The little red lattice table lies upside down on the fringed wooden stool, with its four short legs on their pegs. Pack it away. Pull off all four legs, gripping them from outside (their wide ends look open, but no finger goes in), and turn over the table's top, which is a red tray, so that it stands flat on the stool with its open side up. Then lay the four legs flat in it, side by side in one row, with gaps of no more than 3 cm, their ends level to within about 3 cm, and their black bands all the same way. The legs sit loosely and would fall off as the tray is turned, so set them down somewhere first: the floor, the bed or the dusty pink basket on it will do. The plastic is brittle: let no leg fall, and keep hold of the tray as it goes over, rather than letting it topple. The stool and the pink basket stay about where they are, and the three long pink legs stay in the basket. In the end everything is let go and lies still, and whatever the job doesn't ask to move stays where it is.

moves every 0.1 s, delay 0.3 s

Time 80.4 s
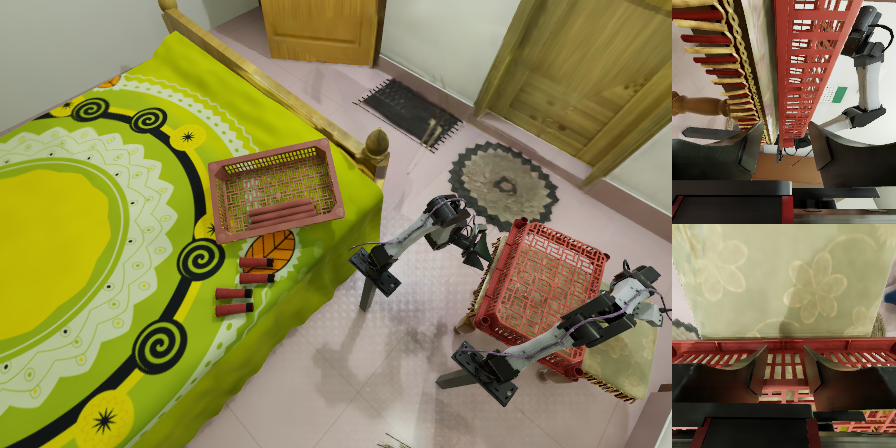C561 R732789320541587472447498415056 L648798371584507447508400498071

R490499506 L504500498
R485499509 L503500499
R481500510 L502500500
R477502509
R475505507
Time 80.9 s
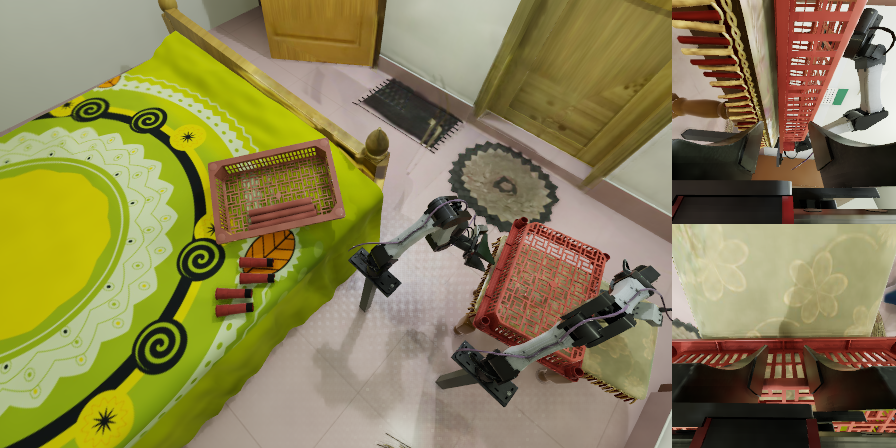C561 R731789321542587473447499415056 L649798370585508449508400498071

R476507506499502503500
R476507505499502503500
R480508502499502503500
R482508499499502503500
R485508497499502504500
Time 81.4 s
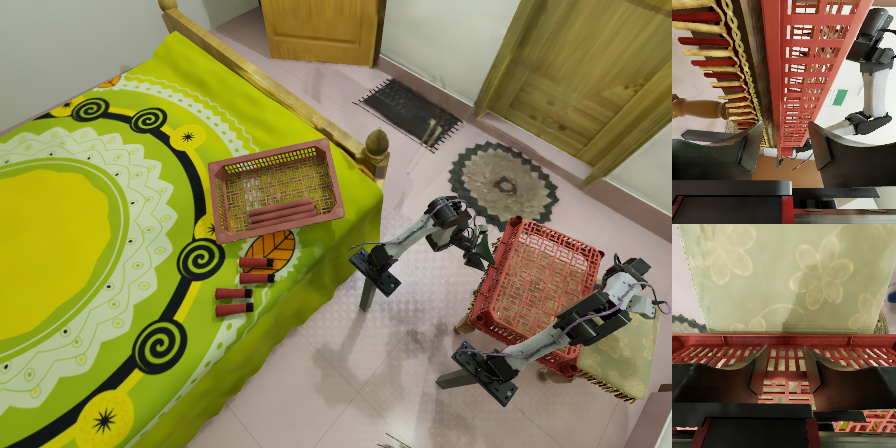C561 R727787325544586474448500414056 L650798370586508449508400498071

R488507496499502503500
R489506496499502503500
R489506496499502503500
R490505497499501503500
R493503498
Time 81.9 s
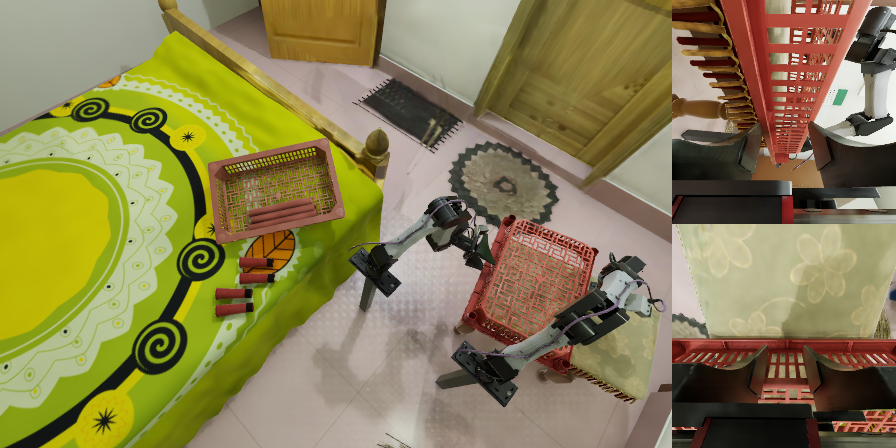C561 R725788326544586474448501415056 L650798369586508449508400498071

R495501499
R497501499
R497501499
R497501499
R497501499
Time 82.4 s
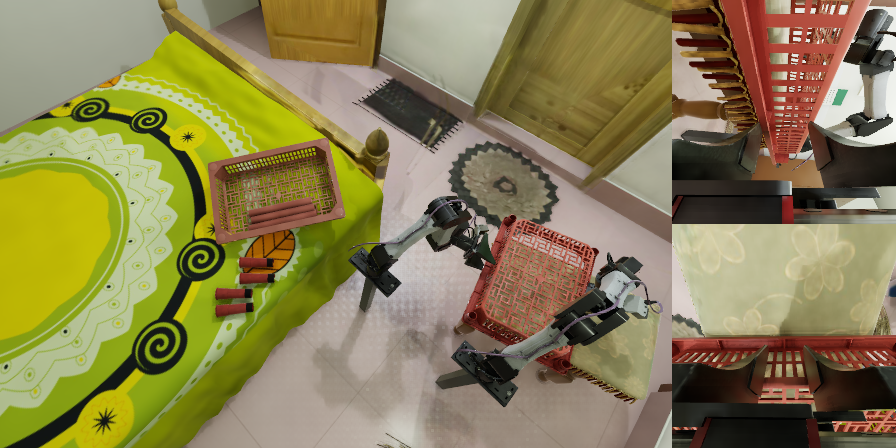C561 R723789326543586473446500416056 L650798369586508449508400498071

R498501499
hold
hold
hold
hold
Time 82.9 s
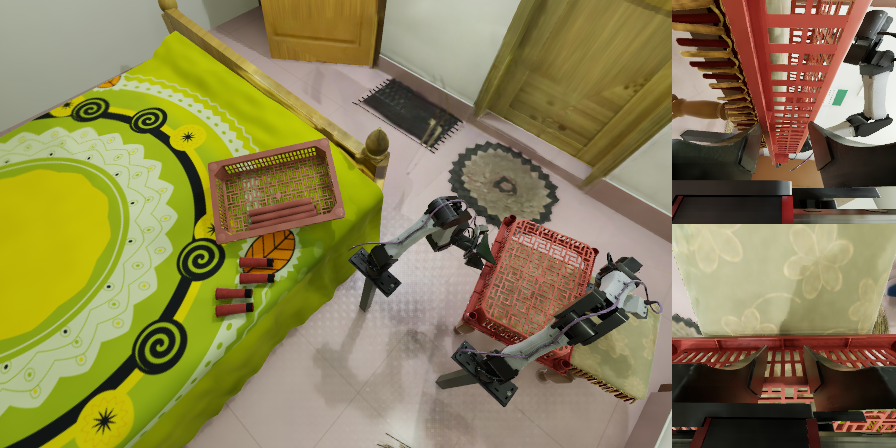C561 R722789326542587472446499416056 L650798369586508449508400498071

R498500502
R496500503
R496500503
R497500502
R498500502 L500500500501500499460
R499501501 L500500500501500499460
R498501501 L500499500501500499460
R498502502 L500498500501500499469
R498502502 L500498500501500499475
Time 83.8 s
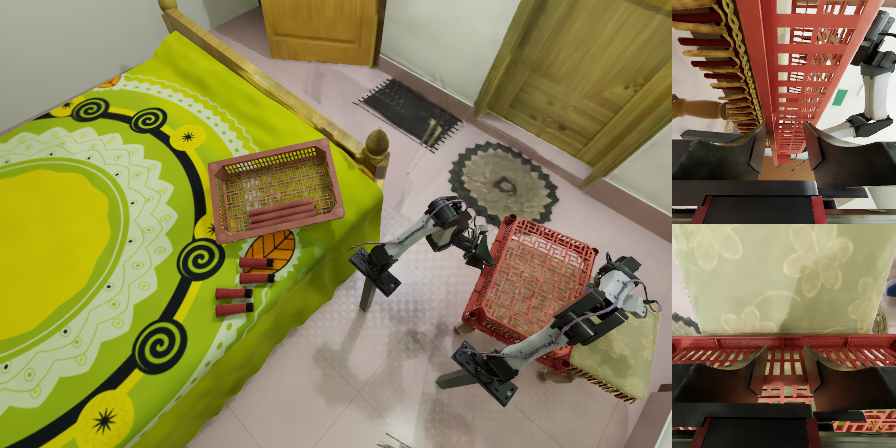C561 R722788326542586473447499415056 L650799369586508449508400498044

R498503502 L500499500500500500492
R498503502 L500500499500500501491
R498503502 L500500499499500501491
R503488499 L500500500
R509474496
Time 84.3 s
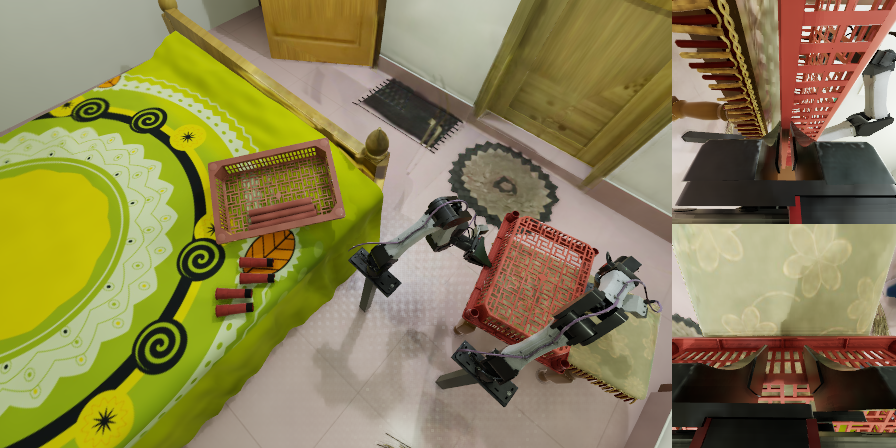C561 R722788326542586472447499415056 L650798369586507449506400498011

R509456498501498500500
R511443500502497498500
R493443511506486495500
R475444521509475492500
R460445530513467489500
R458444541517462485500
R462447545520461483500
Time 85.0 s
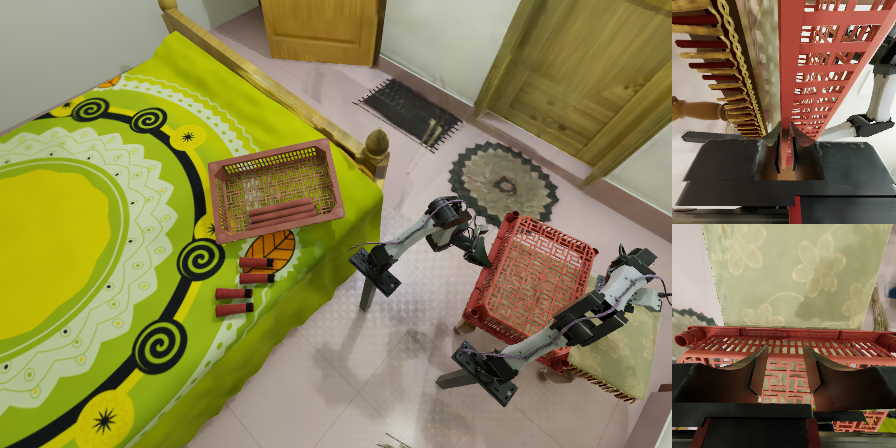C561 R721774329544587479451504413056 L650798369586507449506400498011

R465449544520461482500
R465448543521461482500
R463445542522461481500
R460441539523460480500
R457439537523460480500
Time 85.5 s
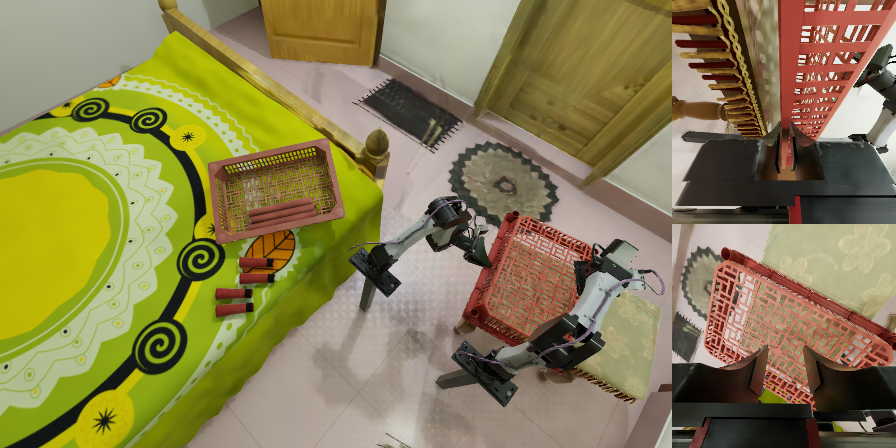C561 R697756340554582518496524403056 L650798369586507449506400498011

R455436534524460480500
R452435531524460480500
R450435526525460480500
R448434522525460480500
R447432517526460480500
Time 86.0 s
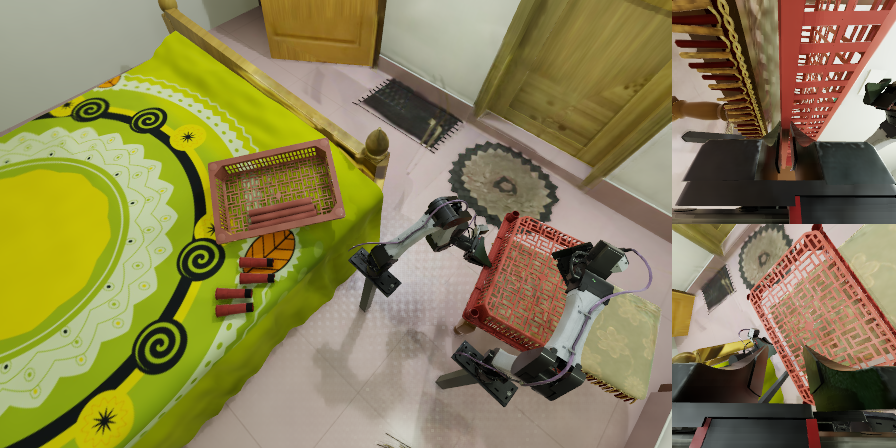C561 R676738350546565561544543421056 L650798369586507449506400498011

R445431513526460480500
R444429508527459480500
R443425503528459479500
R443418498530459479500
R442413493532459478500
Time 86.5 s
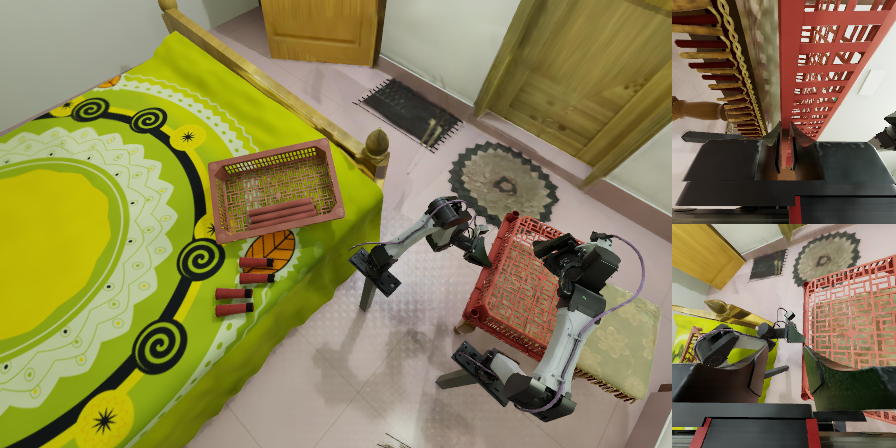C561 R653721354517543589579548462056 L650798369586507449506400498011

R443412485533459479500 L501494502501500499491
R443415480533458479500 L503488505503500496491
R445417474532458479500 L504482507504500494491
R446421471531458480500 L505477509505500492491
R453432470527462482500 L505474509506500491491
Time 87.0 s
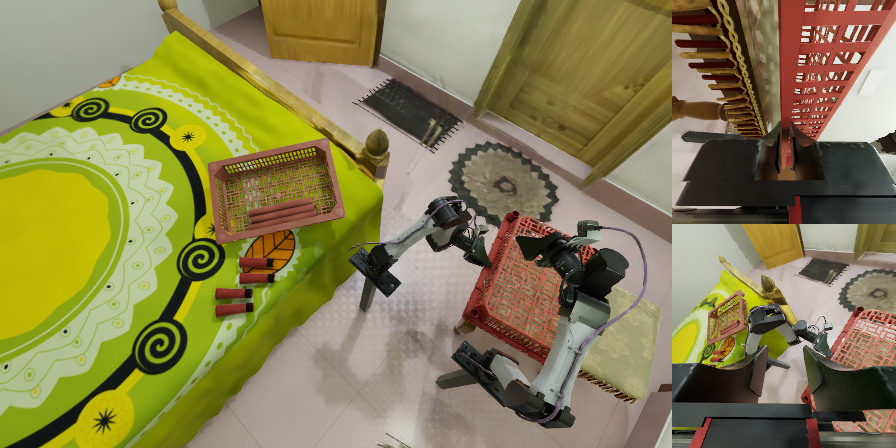C561 R630700351475520595590540516056 L650798369586507449507400498011

R459444470522466484500 L506473510507501489491
R470458475516476488500 L504477509507500490491
R479468480511484492500 L503481508506500491491
R489483489507492495500 L501481507506501490491
R497490497506496496500 L501482507507500490491
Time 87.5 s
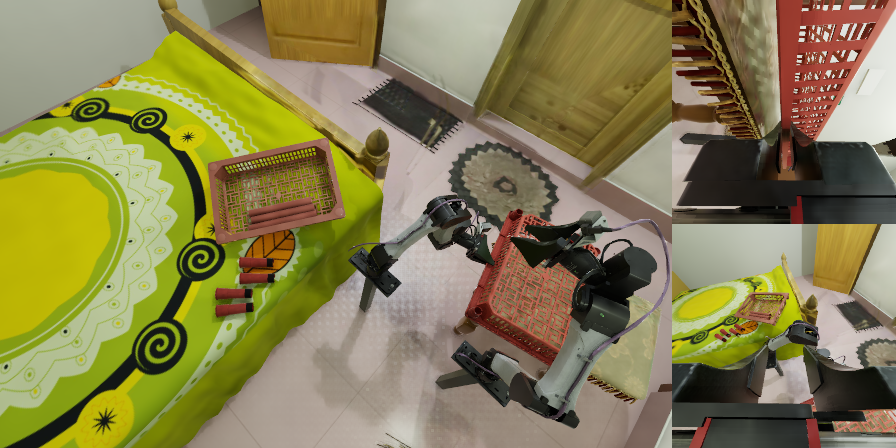C561 R611673341436502577576512564056 L652795370586506449505400497010

R501495503505498496500 L501482507507500490491
R503494504506499496500 L501482507507501490491
R503493505506500496500 L501482506506501491491
R503492504506500496500 L501483503506501491491
R503493504506500496500 L501485499506502491491
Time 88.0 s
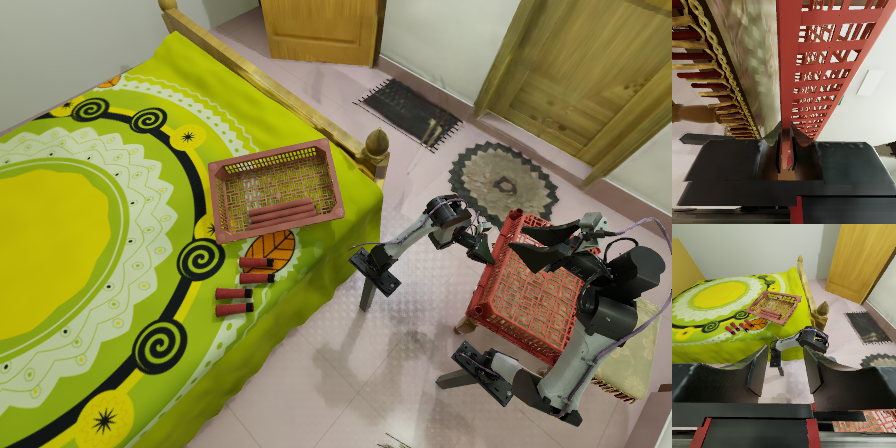C561 R606669336428501570569508571056 L652794371586506449506400497010

R502495503504500497500 L501489497505502493491
R502497501503500498500 L500492497504502494491
R501497500 L500494498503501496491
L501496498502500497491
L501497499
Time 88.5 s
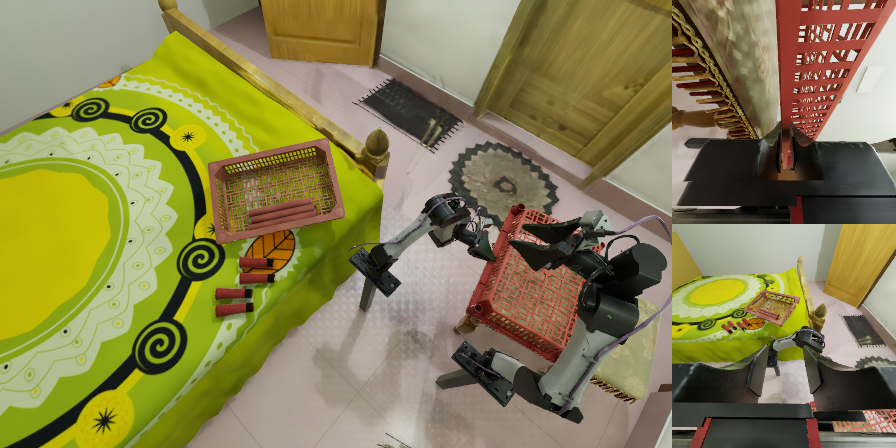C561 R606668337428501569569504572056 L652791373586504450501400494010

L501498500
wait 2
L504487506504499495491
L507475512508499491491
L511460518514499488491
L513451522519499487491
L512452522520499490491
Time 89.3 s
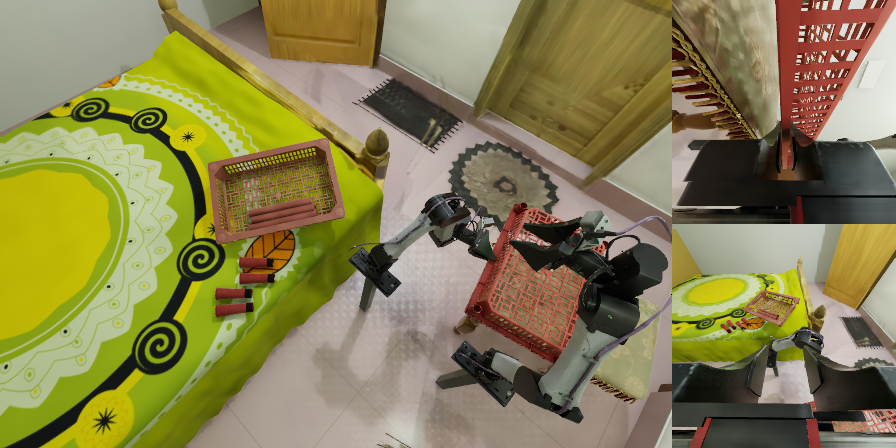C561 R606667337427501569569502573056 L652789373586502449496400491010

L510461519519498494491
L508473512518498498491
L507481507516498501491
L507484504516497502491
L507483502516496501491
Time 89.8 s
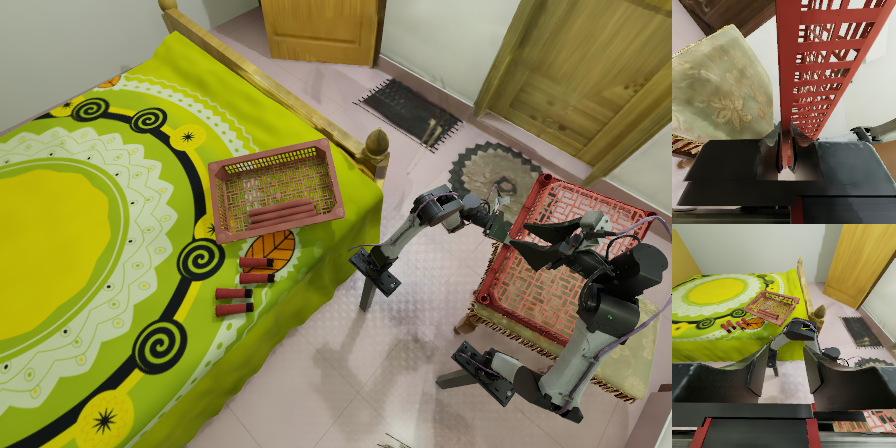C561 R606667337427501569569502573056 L657765378585491448470411466010

L508483499517496500491
L510484499517495499491
L512486496517495498491
L513489496517494498491
L514492496518493498491
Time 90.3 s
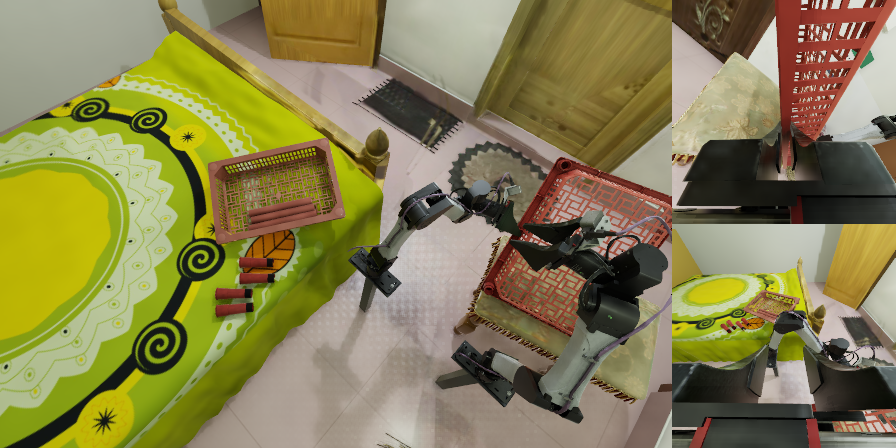C561 R606667337427501569569502573056 L658747379584493446456433440010

L514493496518492498491
L515496496518491498491
L515498496519491497492
L515502495519491497492
L515504495520491496492
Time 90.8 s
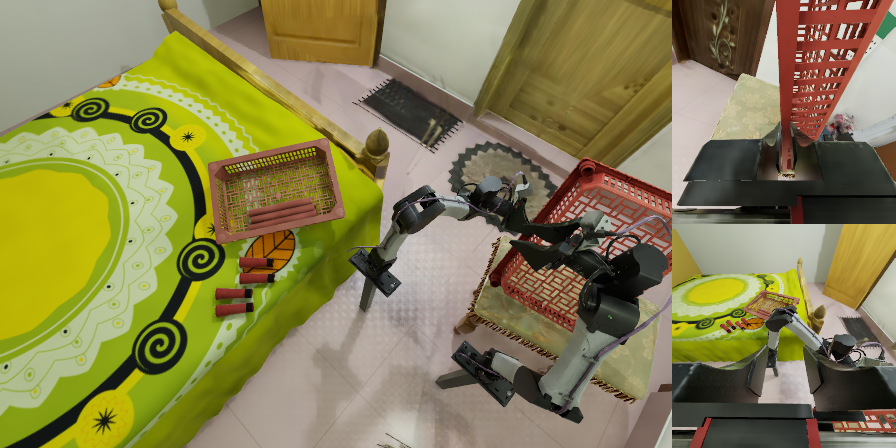C561 R606667337427500569569501573056 L661736373583493445447461425010

L515506495520491495491
L515506495521492495491
L516508495522492494492
L515508495522492493492
L515508495523492492491
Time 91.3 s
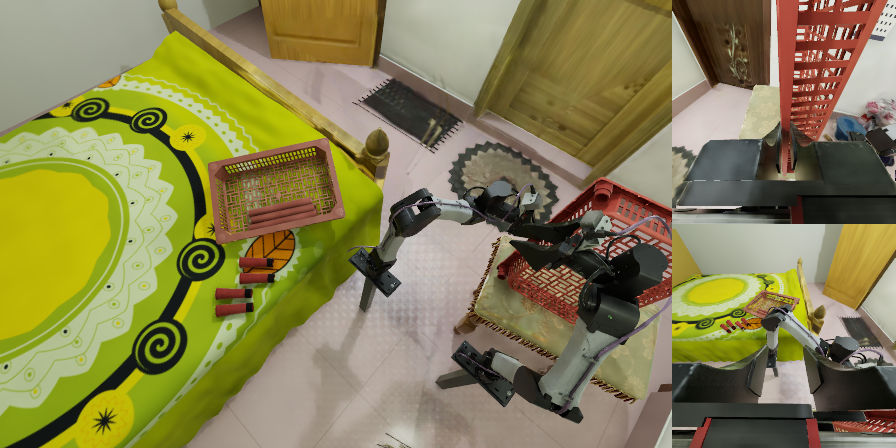C561 R606667337427500569569501573056 L664733367584495446446490416010

L514508495523492492492
L514511497523492492491
L513513497524492492492
L513519498524492492491
L513525499524492492492
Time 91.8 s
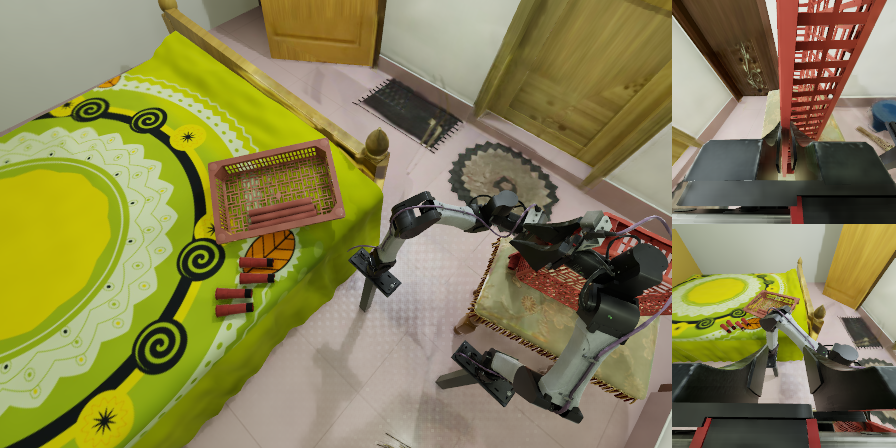C561 R606667337427500569569501573056 L668733361585496448450523417010

L513533501524492492491
L513539502525493492491
L515544504525493492491
L516549505525493492491
L514551505525493491491
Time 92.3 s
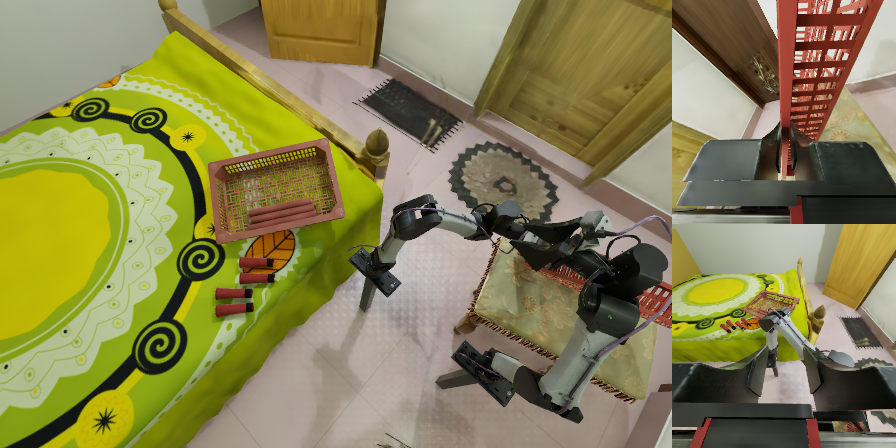C561 R606667337427500569569501573056 L670734356586496449459554426010

L513549505526494490491
L511546504526495489491
L510547505526495489491
L508549505527495488491
L506550504527495488491
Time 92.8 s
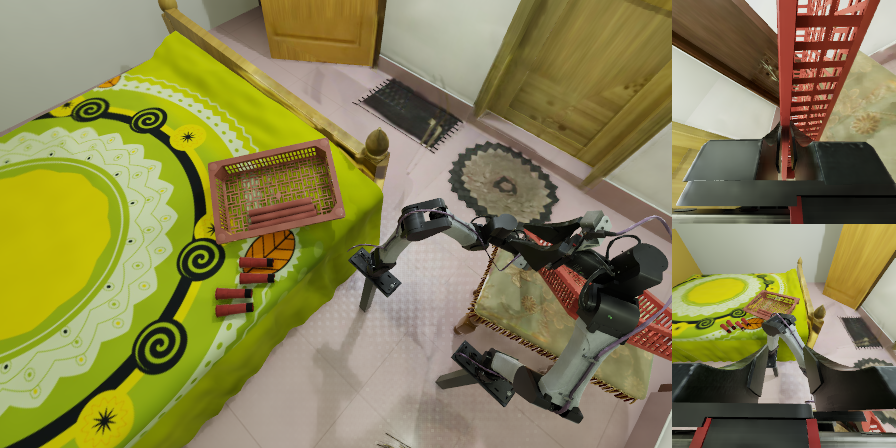C561 R606667337427500569569501573056 L673746355587498451470578445010

L505552504527495487491
L503552504527496487491
L502537504520496490491
L500533504518496491491
L500529503517496490491
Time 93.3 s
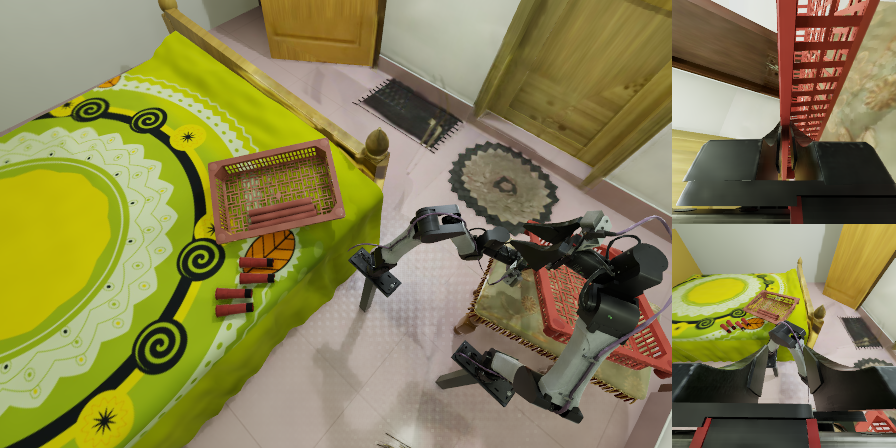C561 R606667337427500569569501573056 L675762355587500451484594471010

L500530502517497490491
L499535502514497494491
L499534502511497497491
L498530502508497498491
L498526502506497498491
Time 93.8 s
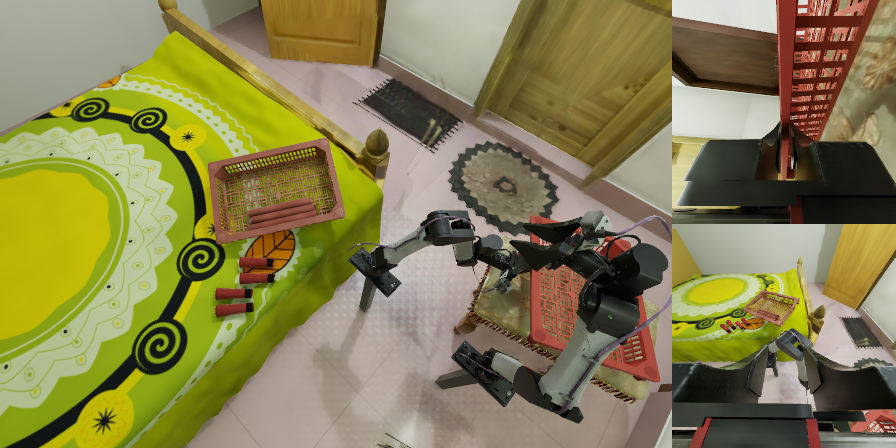C561 R606667337427500569569501573056 L676771355588498452496599490010

L498525502505497499491
L498526502503497500491
L498527502503497501491
L498529502502497502491
L499527502502497502491
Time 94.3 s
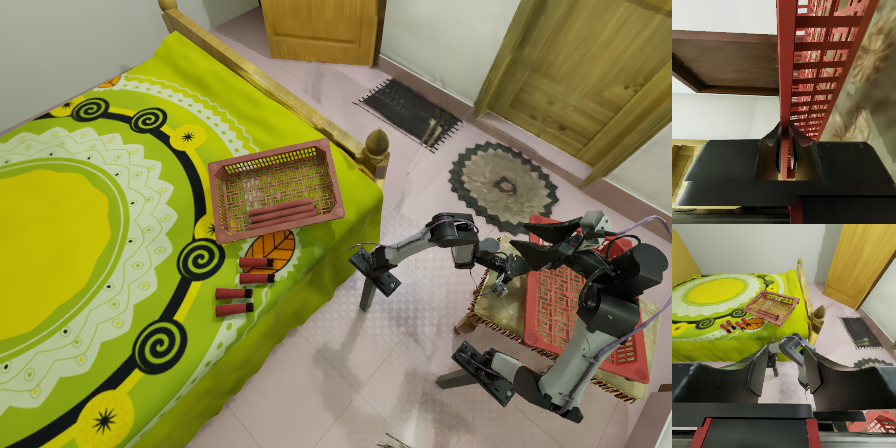C561 R606667337427500569569501573056 L676775355588498452501600496010

L499524503502497502491
L499521503502497502491
L499519503502497502491
L499519503502497502491
L499519503502497502491
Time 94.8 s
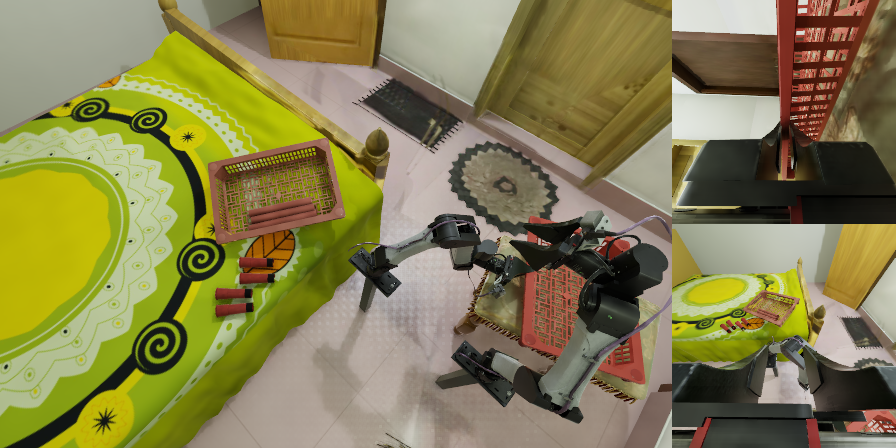C561 R606667337427500569569501573056 L676778355588498452501600497010

L499518503501497502491
L499513502
L499507501
L499506501
L499506501
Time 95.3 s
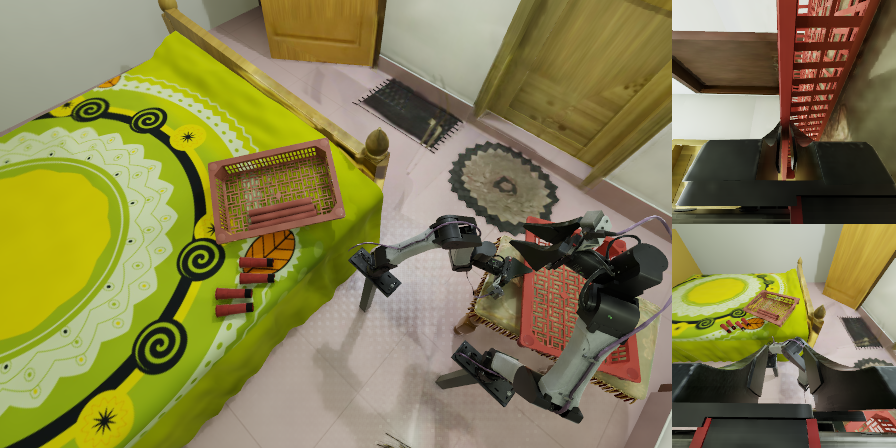C561 R606667337427500569569501573056 L676782355588498453501600499010

L499505500
L499505500
L499505500
L499505500
L499505500
L499505500
L499505500
L499505500
L500504500
L500504500
L500504500
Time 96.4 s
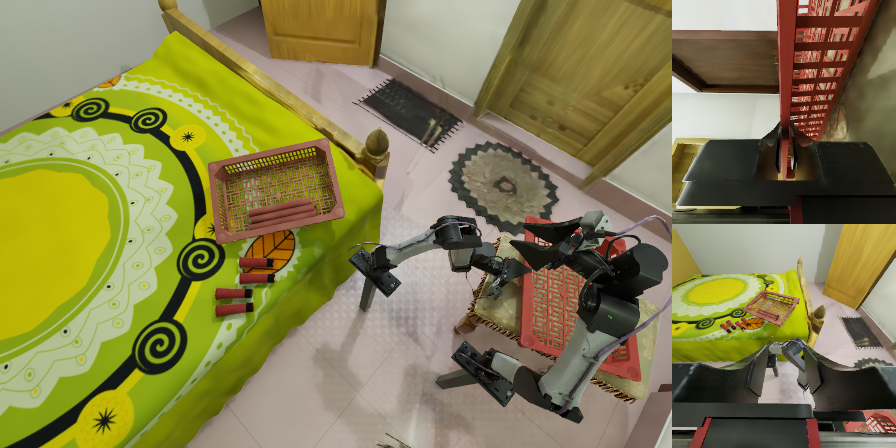C561 R606667337427500569569501573056 L675782355589498454502600499010

L500504500
L500504500
L500504500
L500504500
L500504500500501502540
L500504499500501502540
L500505499500501503540
L500506498500501503540
L500506499500501503535
L500505498500501503517
L500505499
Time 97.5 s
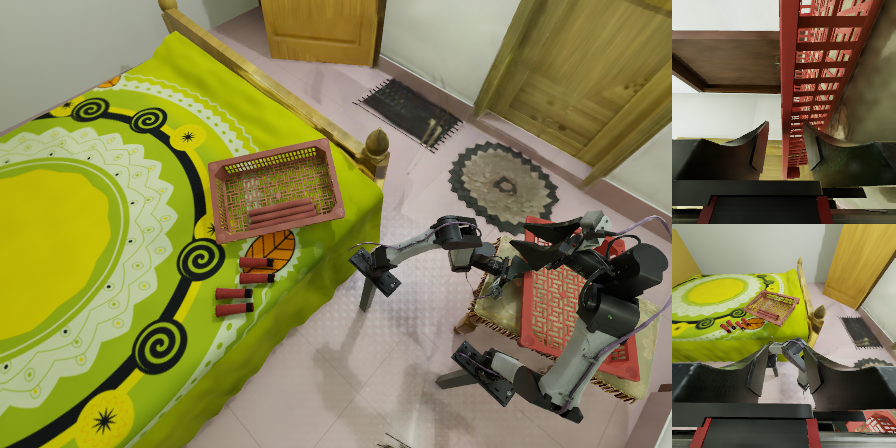C561 R606667337427500569569501573056 L675781355589497454502600499053

L500505499
L500503499
L492500503
L485497507501500502500
L477494509
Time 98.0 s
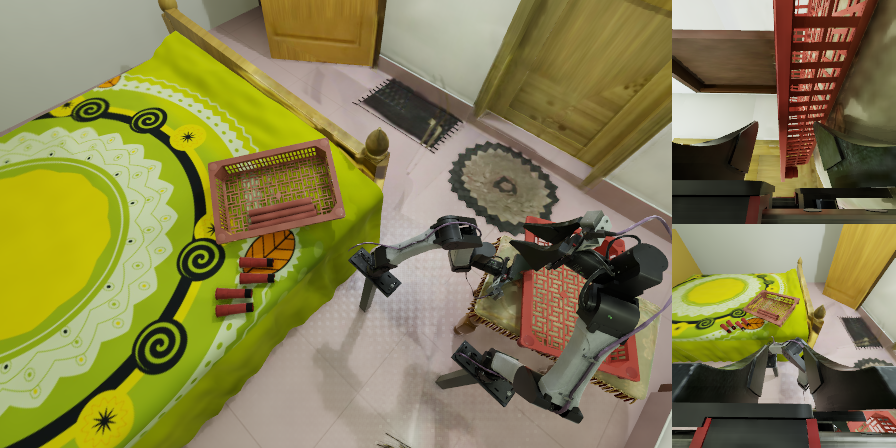C561 R606667337427500569569501573056 L675783355589499454500600499087

L475486513502501500500
L471474517502501498500
L467466519502501496500
L462460524501499495500
L459459529501498496500
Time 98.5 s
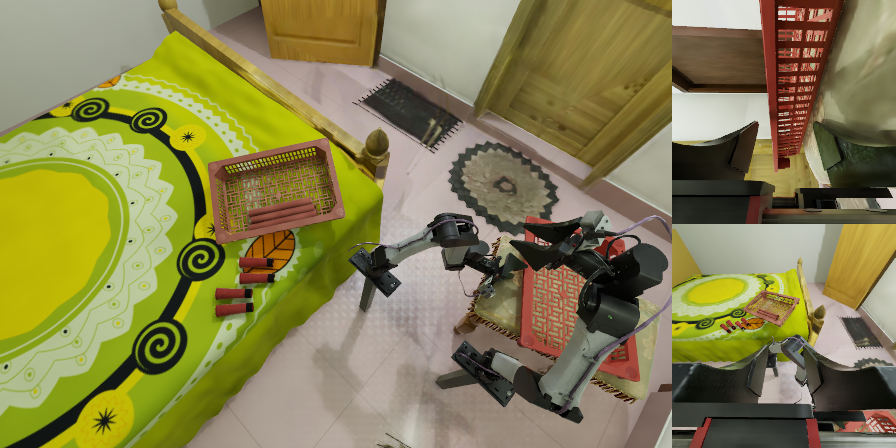C561 R606667337427500569569501573056 L669786357589505454494600498087

L459464545499492499500
L461470557496487502500
L461478565493482506500
L458487566490480509500
L453491564488479510500
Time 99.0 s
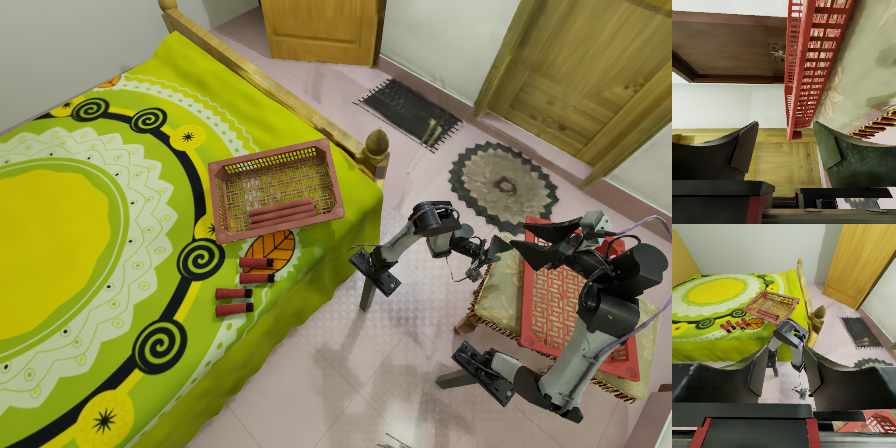C561 R606667337427500569569501573056 L653773373592504462495600497087

L450494562487478511500
L445496558485477511500
L441498554484476511500
L435500549482474510500
L432503546481473510500
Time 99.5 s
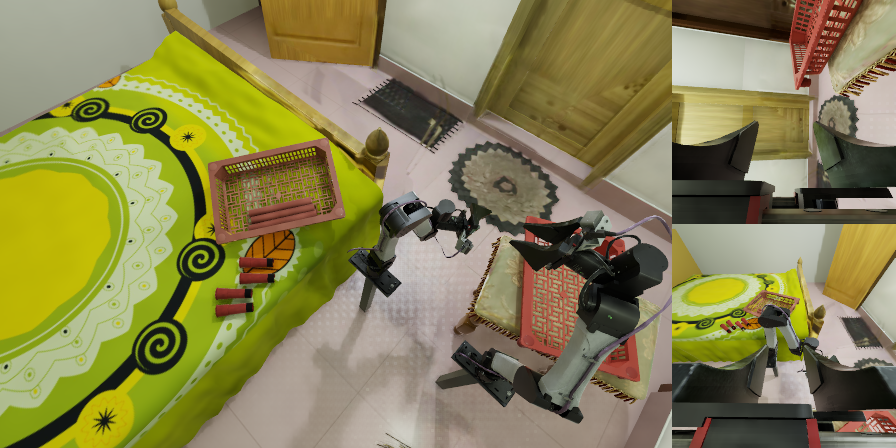C561 R606667337427500569569501573056 L636763402599508491491599486087

L428505540479472509500
L424505537478471509500
L422502530478469507500
L420496526478468505500
L419491519479467503500
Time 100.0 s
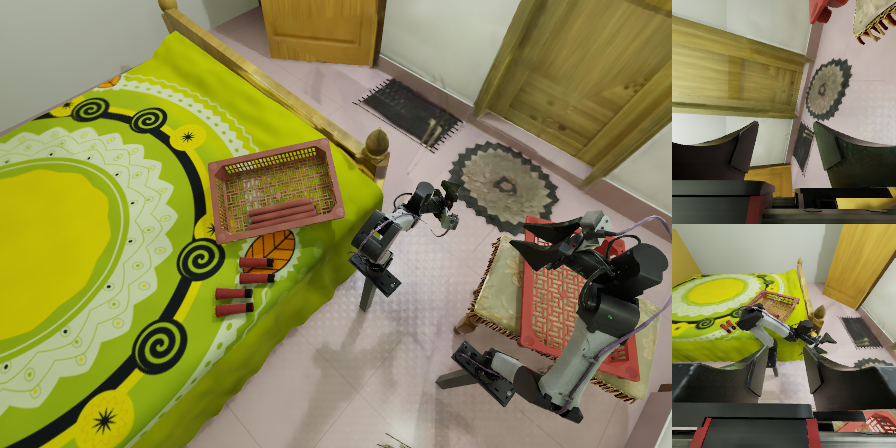C561 R606667337427500569569501573056 L610757423596516524493594466087

L417491513479466501500
L417494506478465499500
L418496501478464498500
L420498497478463496500
L423499494479463495500
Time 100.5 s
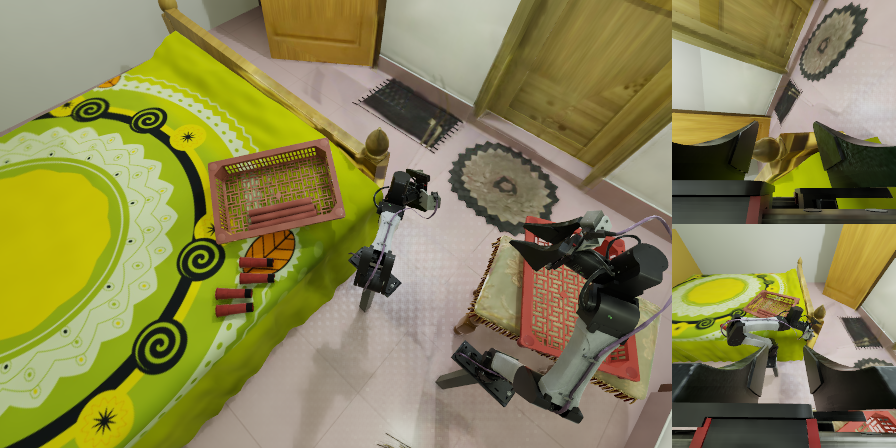C561 R606667337427500569569501573056 L578752435576528558510584447087

L425501490481463493500
L427501487483463492500
L429502484484462491500
L432502483486462491500
L433502480487462490500
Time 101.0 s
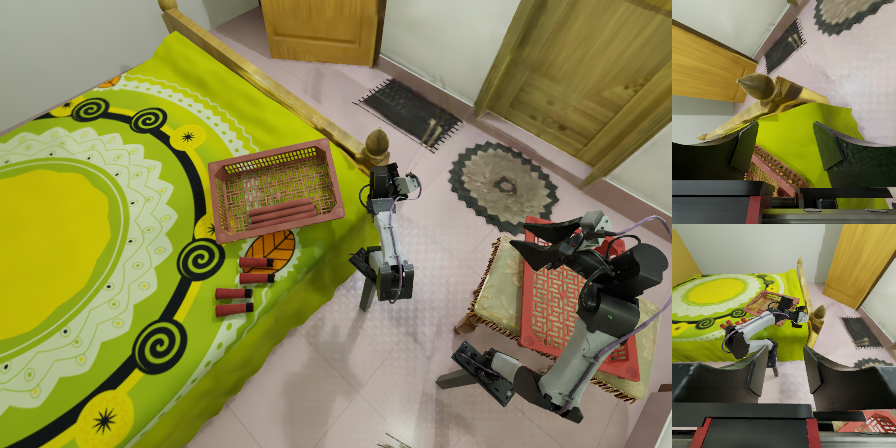C561 R606667337427500569569501573056 L545750437542543580543568441087

L433505478488462489500
L434506475489461489500
L436505472491461489500
L437504469492461489500
L436503467493461489500
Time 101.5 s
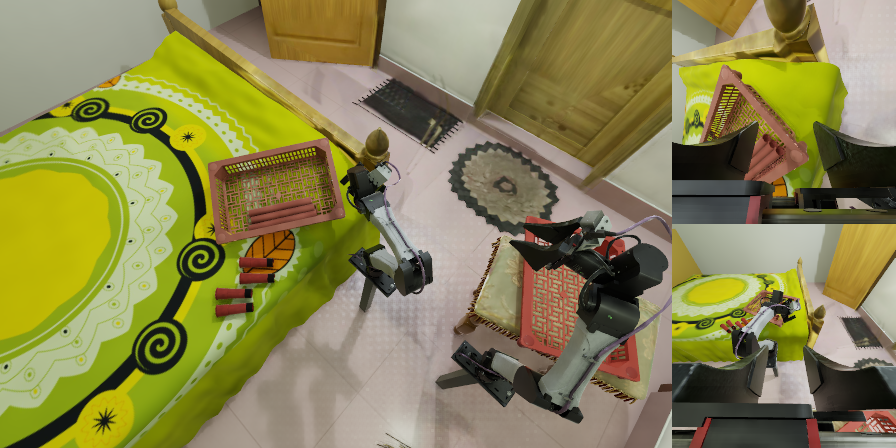C561 R606667337427500569569501573056 L517753431506555584576552461087

L436503465495461489500
L436503462496461489500
R501510509500500501506 L435504459497460489500
R502519517500500501506 L433504456497460489500
R504534530500501503500 L432506453498461490500
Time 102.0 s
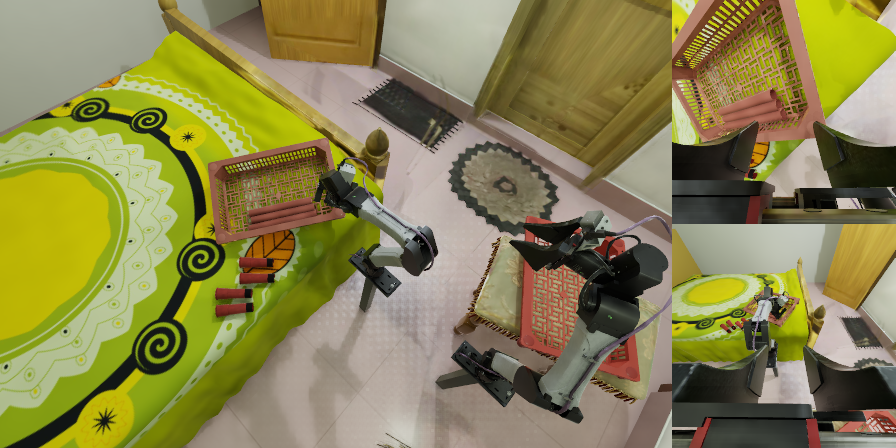C561 R606667337427500569569501573056 L491758420475567570594534501087

R505540540501502504500 L431506451499462491500
R509545547503503504500 L431506449500464493468
R512543551506504504500 L430504449500466494468
R514542552508504504500 L432502445500468496480
R515540552509504504500 L433502441501468497500
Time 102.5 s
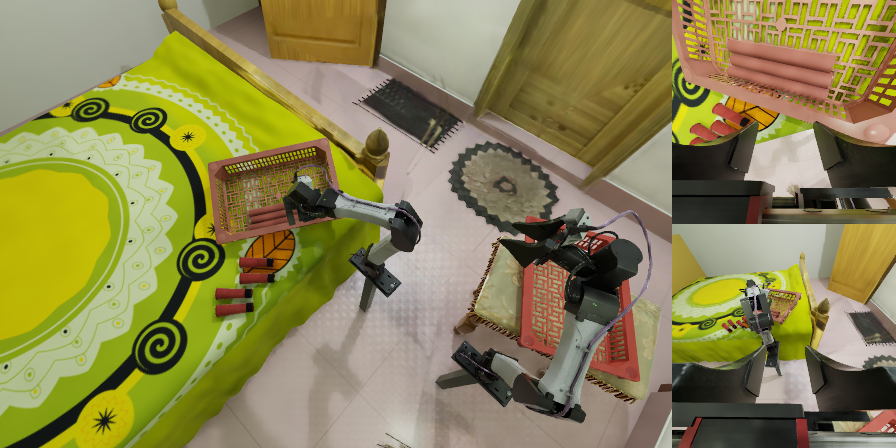C561 R607679344426501568568508573061 L466764404458576550588520543087

R517541554508503504500 L440503435501469497500
R520543555507503504500 L444504431501470496500
R522545554507503504500 L451505427501471496500
R525546553507504505500 L459507425501471495500
R528547551507504505500 L469510422501472493500
